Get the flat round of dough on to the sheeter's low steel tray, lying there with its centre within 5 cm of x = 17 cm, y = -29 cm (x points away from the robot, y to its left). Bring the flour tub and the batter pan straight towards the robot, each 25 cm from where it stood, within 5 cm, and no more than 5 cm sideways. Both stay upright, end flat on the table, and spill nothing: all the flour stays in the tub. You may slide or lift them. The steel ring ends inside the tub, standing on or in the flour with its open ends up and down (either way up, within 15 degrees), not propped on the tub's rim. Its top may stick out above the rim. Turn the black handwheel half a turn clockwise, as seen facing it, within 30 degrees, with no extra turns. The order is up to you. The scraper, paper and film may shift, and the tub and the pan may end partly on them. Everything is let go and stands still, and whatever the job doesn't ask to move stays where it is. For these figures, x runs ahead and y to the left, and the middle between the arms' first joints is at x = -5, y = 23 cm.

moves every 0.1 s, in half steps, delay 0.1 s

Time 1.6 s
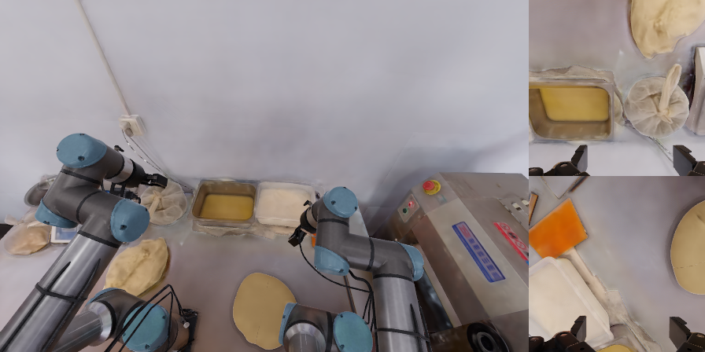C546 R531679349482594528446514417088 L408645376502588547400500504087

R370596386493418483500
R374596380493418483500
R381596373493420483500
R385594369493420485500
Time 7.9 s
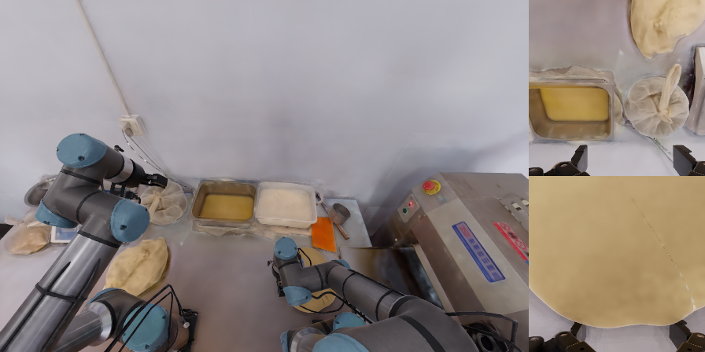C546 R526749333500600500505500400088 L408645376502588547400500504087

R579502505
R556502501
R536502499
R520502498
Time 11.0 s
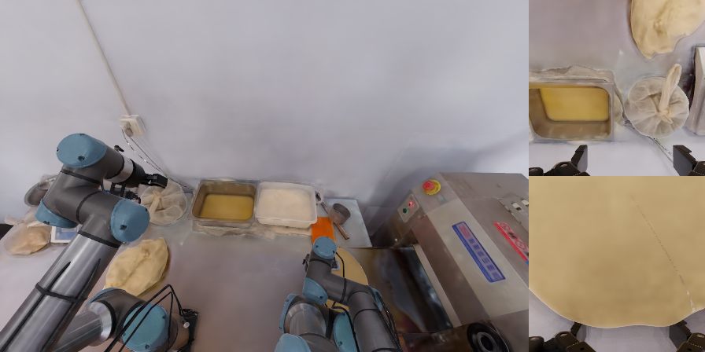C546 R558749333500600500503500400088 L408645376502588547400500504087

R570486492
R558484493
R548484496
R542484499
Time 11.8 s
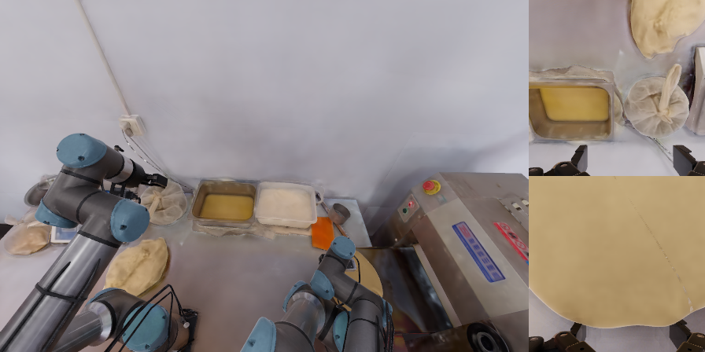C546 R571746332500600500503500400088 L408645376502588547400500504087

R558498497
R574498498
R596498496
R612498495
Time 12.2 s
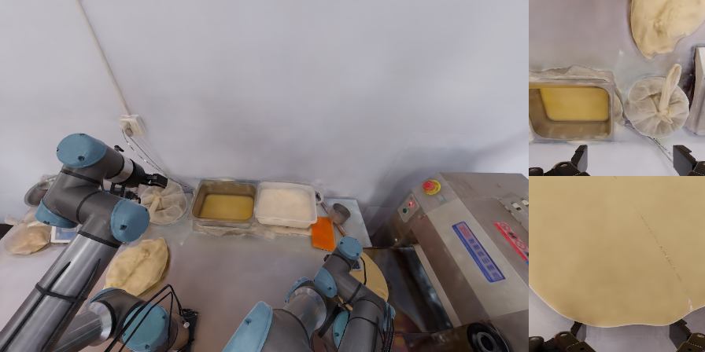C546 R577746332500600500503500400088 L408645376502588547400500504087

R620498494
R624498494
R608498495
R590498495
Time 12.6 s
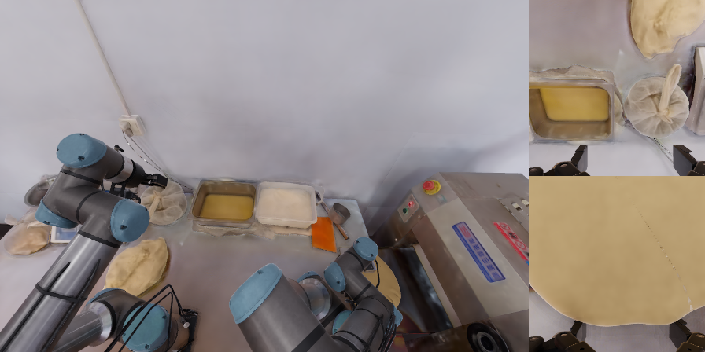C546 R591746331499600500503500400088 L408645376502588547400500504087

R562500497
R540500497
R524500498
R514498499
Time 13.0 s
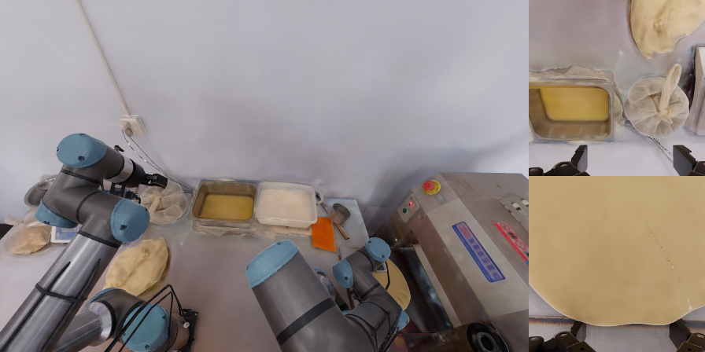C546 R598746331499600500503500400088 L408645376502588547400500504087

R508498501
R506498501
R504498502
R504498502
R498490502
R490484505
R485456511
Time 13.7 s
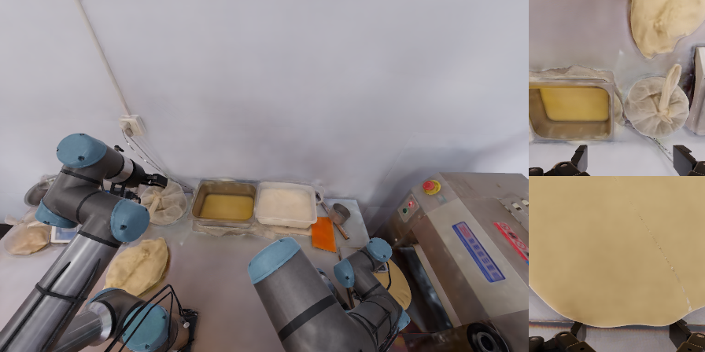C546 R598746331500600500502500400088 L408645376502588547400500504087

R481432516
R482398522
R486372529
R492368547498506502500
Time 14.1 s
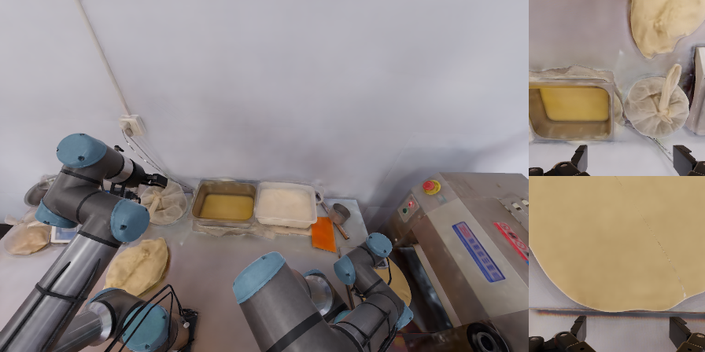C546 R596738333500600500502500400088 L408645376502588547400500504087

R497372564496512504500
R503398588493522509500
R507424608491530511500
R513450637487538515500
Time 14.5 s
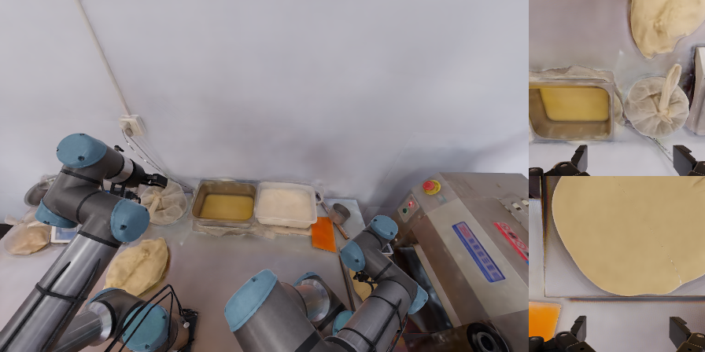C546 R596722341498600498497498400088 L408645376502588547400500504087

R517468661485546517500
R521480681482552520500
R522488695482556520500
R523492701480560522500
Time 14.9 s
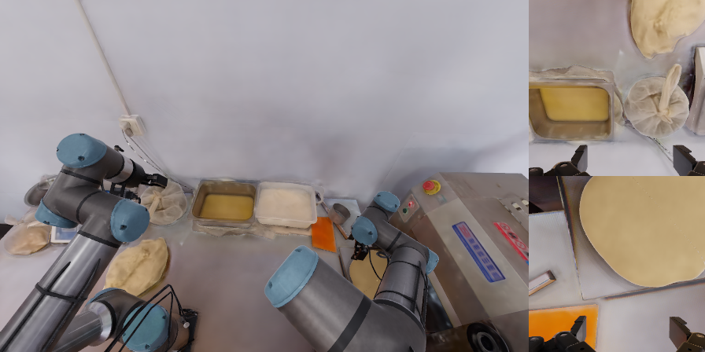C546 R599718360489599493478491403088 L408645376502588547400500504087

R523494705480560522500
R523494701480560522500
R522496697480558522500
R521496675482552520500
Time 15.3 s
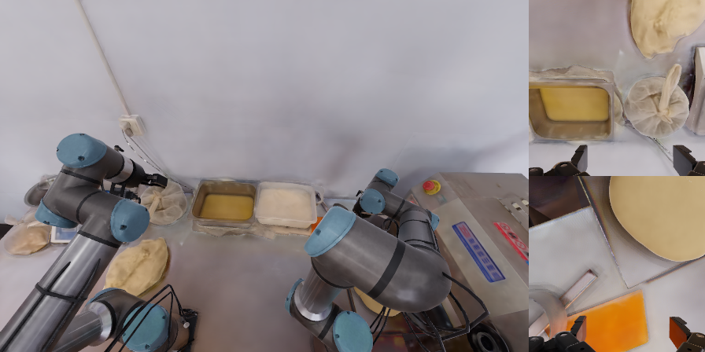C546 R602717384478597489456480412088 L408645376502588547400500504087

R517496653483546517500
R512498617489534513500
R509498588491526509500
R505500556495516506500
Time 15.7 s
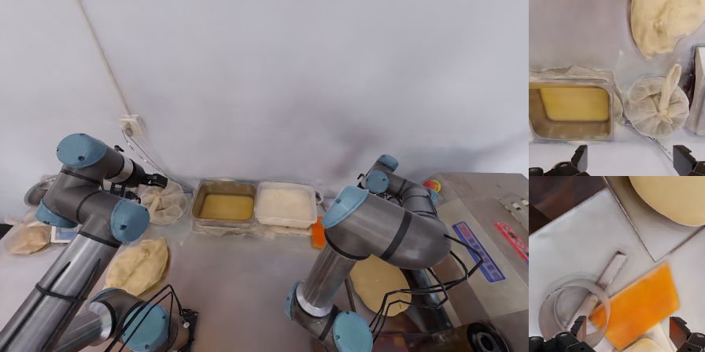C546 R604716402470595488443472423088 L408645376502588547400500504087

R503500532496510504500
R501500516498506502500
R501500508
hold
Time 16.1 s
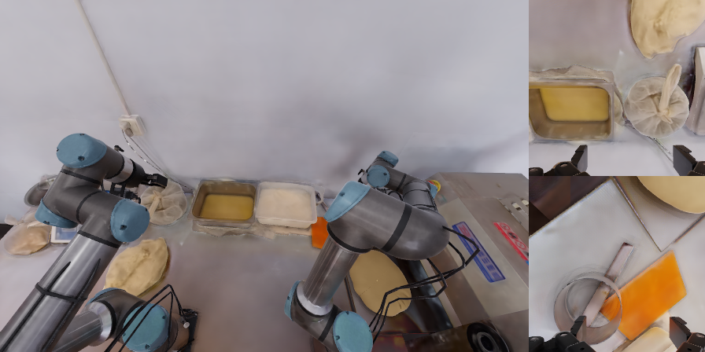C546 R604716405468594487441470426088 L408645376502588547400500504087

hold
hold
hold
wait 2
R496510498500500498460
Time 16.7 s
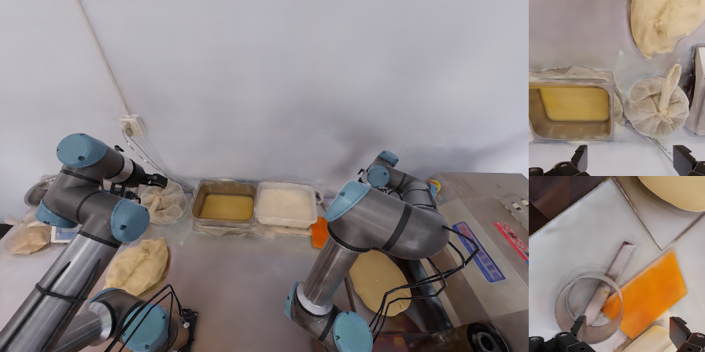C546 R604716406468594488440470426088 L408645376502588547400500504087

R494518499500500498460
R484544497501500494460
R476568496501500492490
R471586494501500492462
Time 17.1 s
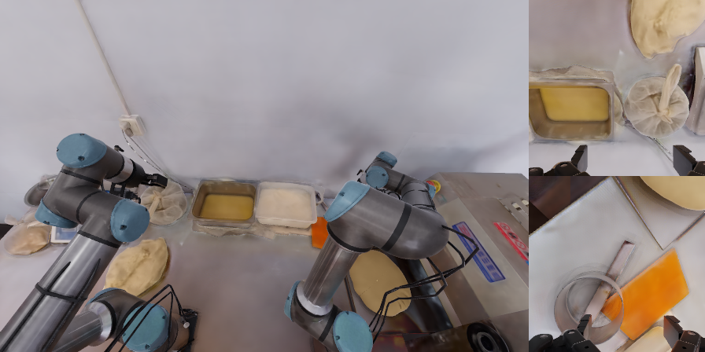C546 R603719406469594488440471426063 L408645376502588547400500504087

R469594493500500494477
R473584492500500496491
R477572492500500498493
R485550493
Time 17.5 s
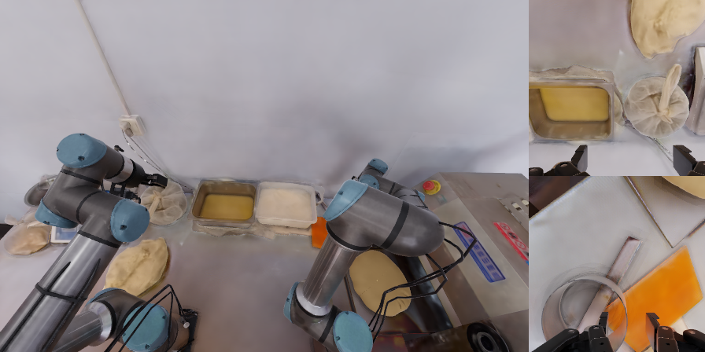C546 R600729405471595488439472426040 L408645376502588547400500504087

R490532495
R496518496
R498508496
R498504498
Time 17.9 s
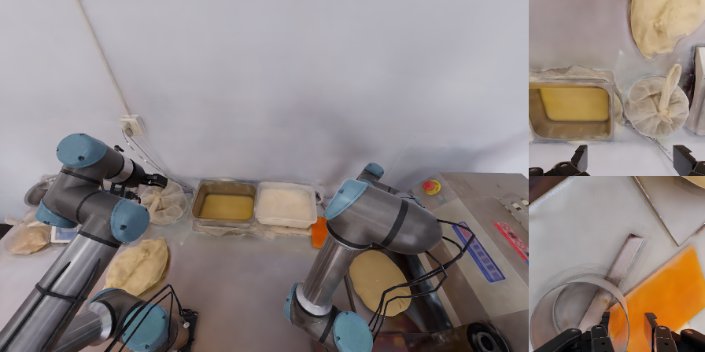C546 R599733405471595488439472426040 L408645376502588547400500504087

hold
hold
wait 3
R500500500500500498460
R502500500500500498460
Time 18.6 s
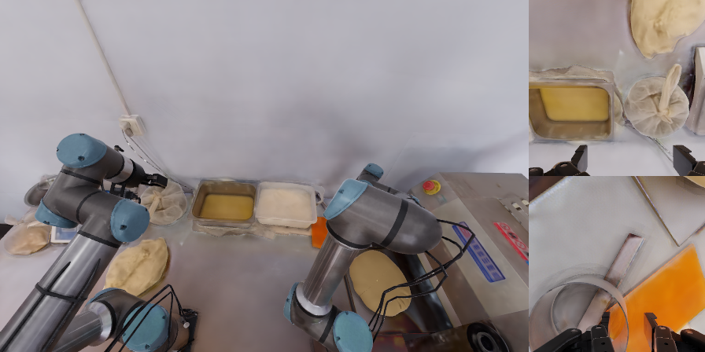C546 R598733405471595488439472426040 L408645376502588547400500504087

R502500500500500500460
hold
R500500500500500500469
R500500500500500500484
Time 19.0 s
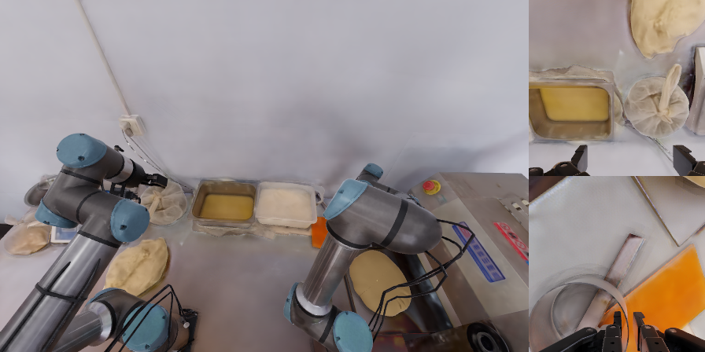C546 R598733405472595488439473426003 L408645376502588547400500504087

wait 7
R500488500
R502476500
R502442500
R504410502
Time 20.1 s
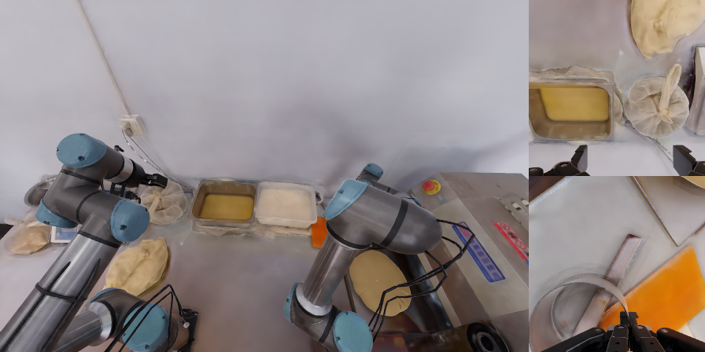C546 R598733404472595488439472426003 L408645376502588547400500504087

R500376502
R498350504500504498497
R485346507500508496497
R471350510500512496497
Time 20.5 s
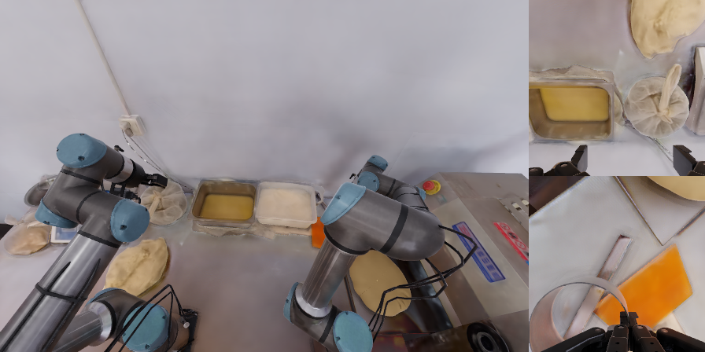C546 R598717405472595488438472427003 L408645376502588547400500504087

R449370516500518494497
R434388522501524492497
R408414530501532490497 L506508503
R391434535501538486497 L511514507496500500500
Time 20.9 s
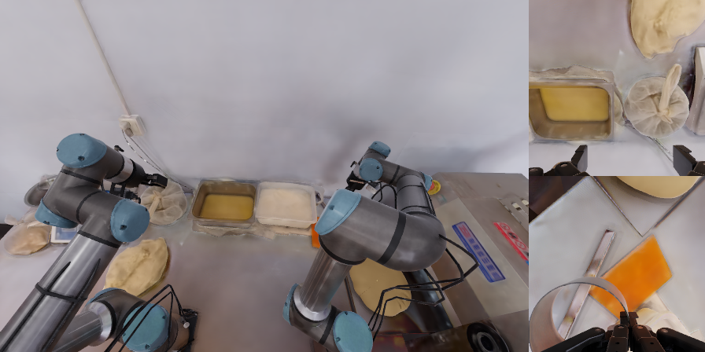C546 R594704406473596489433473431003 L408645376502588547400500504087

R365458543501546484497 L527536516492500501500
R346476551500552482497 L542556525488500501500
R330488554500558480497 L561582537482500501500
R320498555498562478497 L578604548478502502500
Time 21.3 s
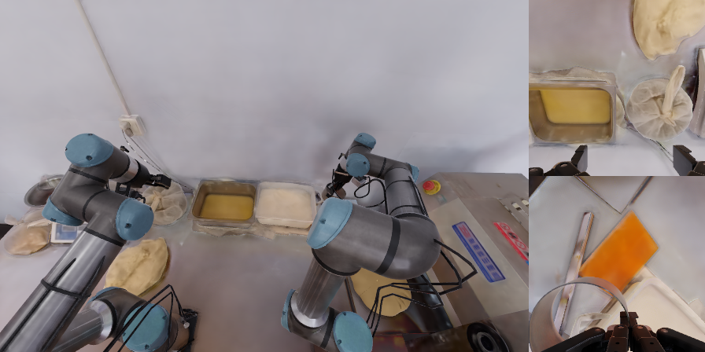C546 R576698412479598494418479447003 L412649378502590544400500504087

R314502556498564478497 L589618555474502502500
R310506558498566478497 L597628558470502501500
R310506560500566478497 L601634560470502501500
R308506560500566478497 L603638560468502501500
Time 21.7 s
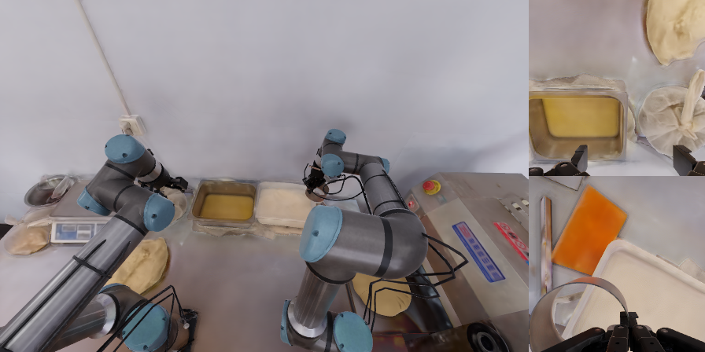C546 R554698419487599498405487471003 L422663385501594534400500505087

R316510557500562480497 L605638559470500501500
R326514555500560480497 L605640559470500502500
R349534547500552482497 L605640559470500502500
R369552541501544484497 L605638559470502502500
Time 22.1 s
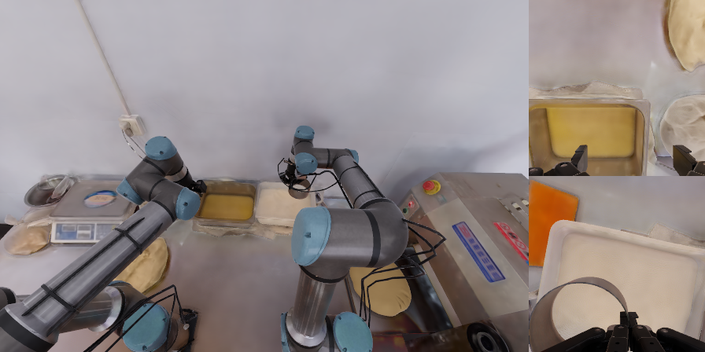C546 R533700426495600500400495497003 L435680392501598522400500505087

R406580530499532490497 L605636561470502501500
R435604519499522492497 L605634561470502501500
R461614511500512496497 L597624556472502500500
R478618506500506498497 L589614551474500502500
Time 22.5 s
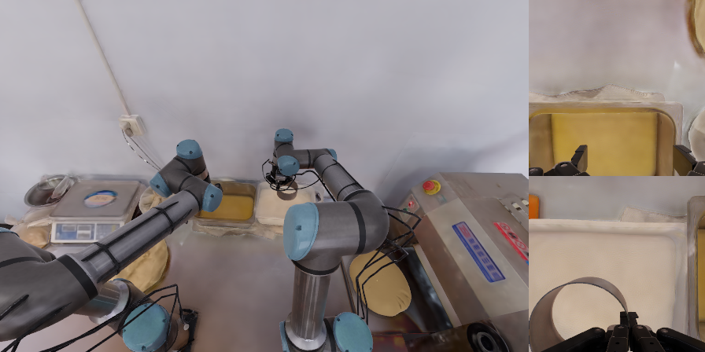C546 R522710429500600500400500510003 L447696400500600509400500506087

R488600501 L570588540480500502500
R494580500 L553568530484500501500
R498554500 L534544519490500501500
R498534500 L521526512
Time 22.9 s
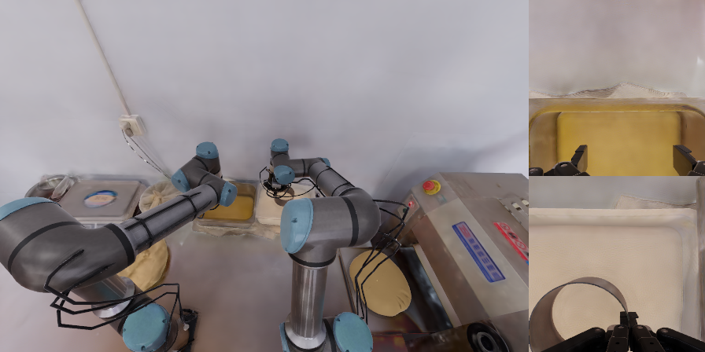C546 R521721430500600500401500511003 L455706404500600501400500506087

R500518500 L513514507
R500510500 L506506503
R500504498 L504502502
hold
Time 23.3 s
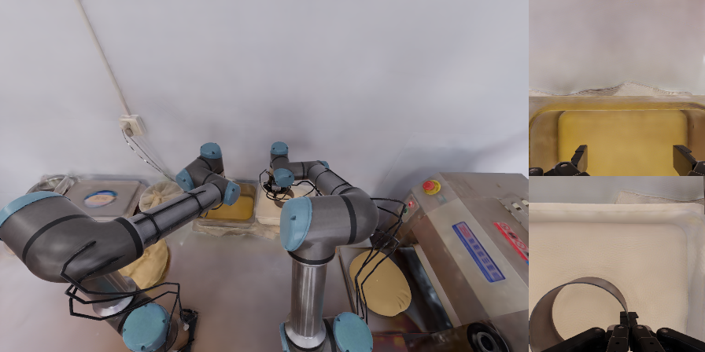C546 R521724430500600500401500511003 L456708405500600500400500506087

hold
hold
hold
hold
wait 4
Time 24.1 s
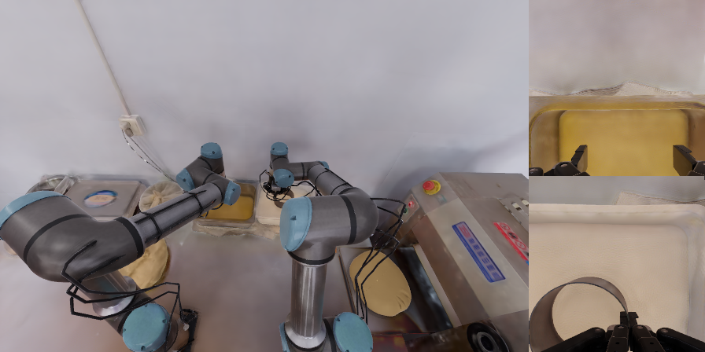C546 R521724429500600499401500511003 L456708405500600500400500506087

hold
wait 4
R500500502500500500540
R500500500500500500540
R500492500500500500540
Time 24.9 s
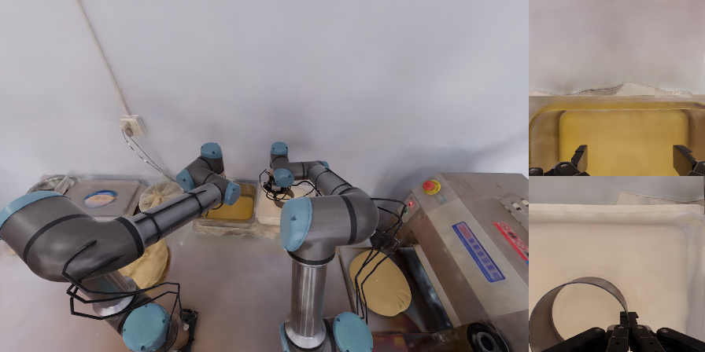C546 R521723429500600500401500511003 L456708405500600500400500506087

R500484500500500500540
R500458498500500500540
R502434496500500500540
R508428481500500500540
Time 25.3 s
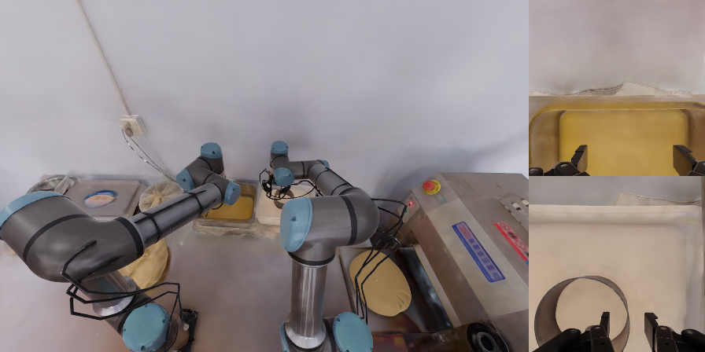C546 R521720429500600500401500511043 L456708405500600500400500506087

R515428467500500500540
R529448435500500500540
R543470408500502500528
R552494383500502500514 L500512500
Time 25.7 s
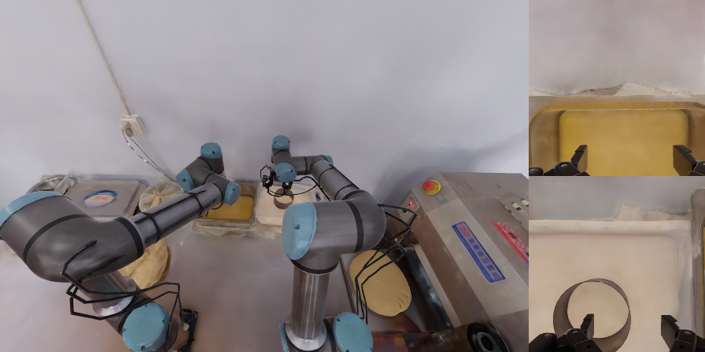C546 R523712425500600500401500511082 L456708405500600500400500506087

R557510369500502500505 L502522498
R552534381 L502554496
R547556394 L503582494
R534578425 L503604494
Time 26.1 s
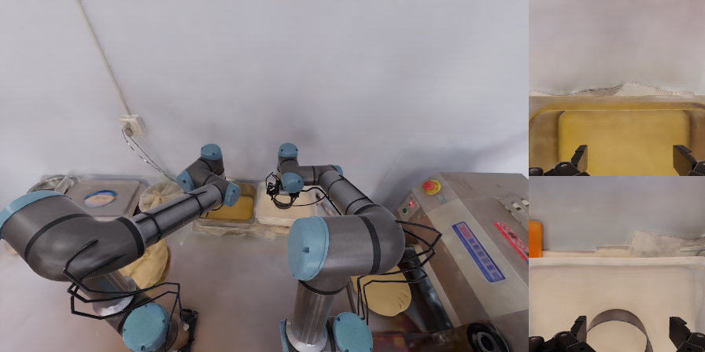C546 R529714410500600500401500511087 L456711405500600500400500506087

R524594448 L504616496
R513598469 L502618496
R506600479 L502616496
R502584474 L500594482
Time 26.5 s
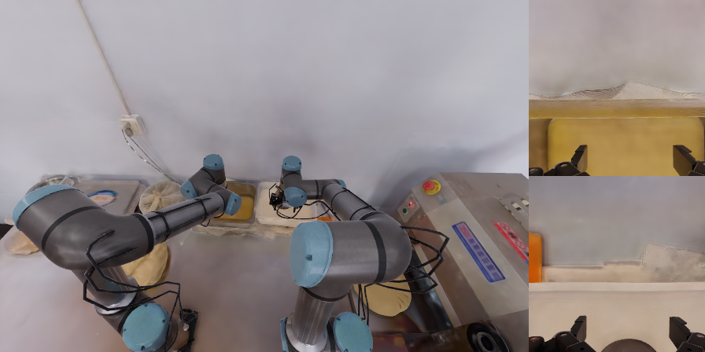C546 R532724405500600501401500511087 L457725404500600500400500506087

R499566466 L499572470
R500544448 L498546452
R498526434 L497528436
R496514408 L497514412
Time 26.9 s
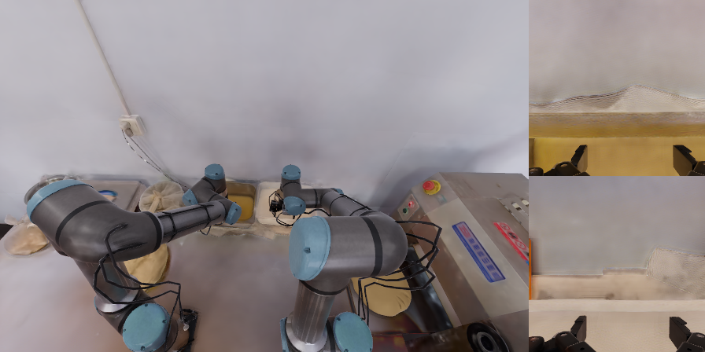C546 R532732400500600500401500512087 L456733400500600500400500506087

R495506388 L497506390
R494506360 L497504366
R495506342 L495502348
R494504330 L494502336
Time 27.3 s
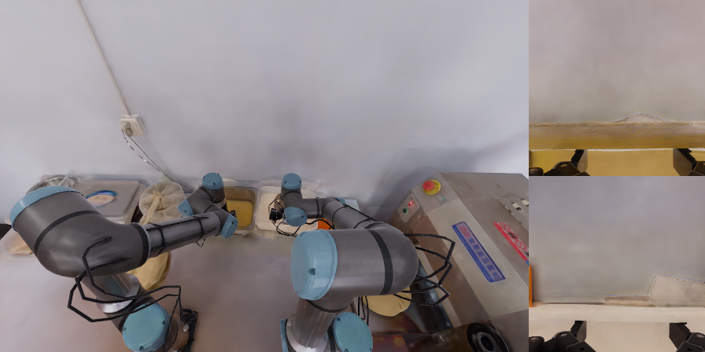C546 R531732387500600501401500512087 L456733387500600500400500506087

R495504324 L494502330
R495504322 L494502326
R495506320 L494502326
R495506324 L494504330
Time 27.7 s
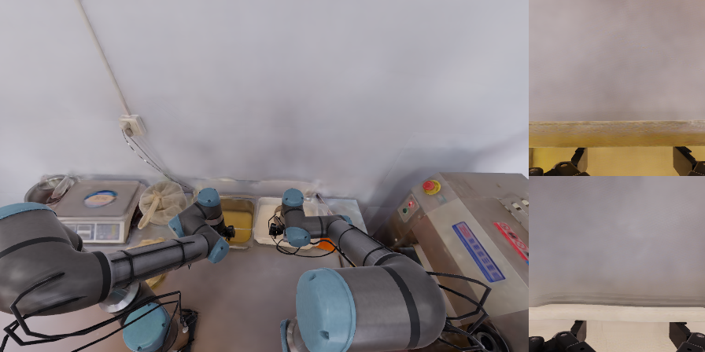C546 R530732367500600501401500512087 L456733367500600500400500506087

R494506328 L492504336
R495506348 L494504356
R495506366 L494504374
R497506396 L494504404
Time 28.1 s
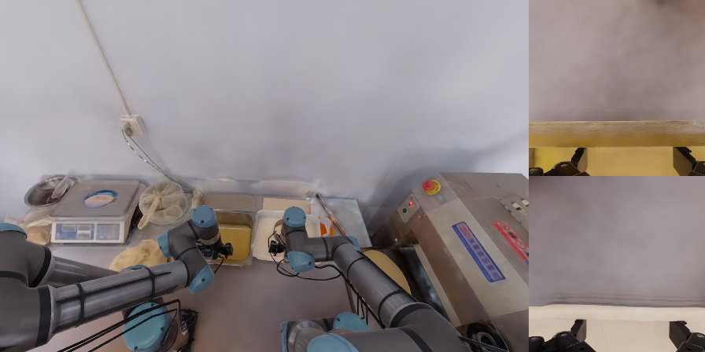C546 R530732348500600501401500512087 L455733348500600500400500506087

R498506422 L496504428
R500506448 L496502454
R499506468 L498502472
R500504480 L499502484
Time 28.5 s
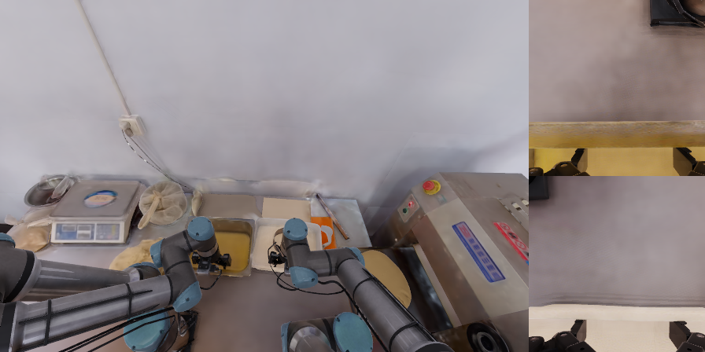C546 R530732340500600501401500512087 L455733340500600500400500506087

R499504488 L499502492
R499504492 L500502496
R500504494
R500504494
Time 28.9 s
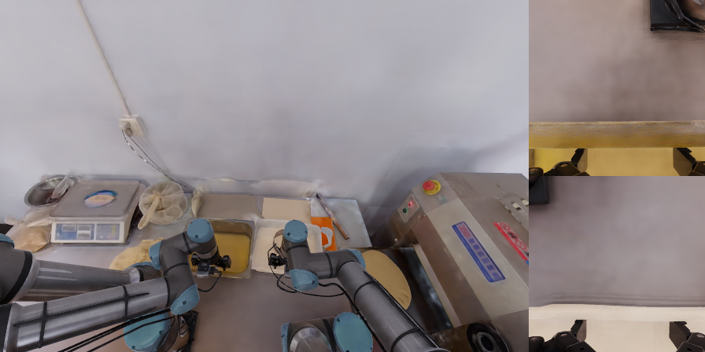C546 R529732339500600501401500512087 L455734339500600500400500506087

R500504496
hold
hold
hold
